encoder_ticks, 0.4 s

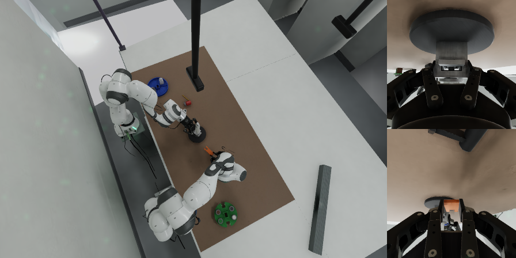R joints 2 13 6 -121 47 117 51, 508 -182 85, -19 65 -74, -95 -31 -3, 29. L joints -16 8 -22 -136 -123 154 -35, 477 42 61, 38 -74 -56, 88 47 -1, 55. Camera 273 -331 1453, 13 28 -95, 91 -42 0
2071,2193,2116,671,2583,3379,2630,29,1867,2136,1798,504,646,3803,1653,55

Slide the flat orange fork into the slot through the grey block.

2112,2295,2143,846,2508,3291,2680,0,1867,2136,1798,504,646,3803,1653,15
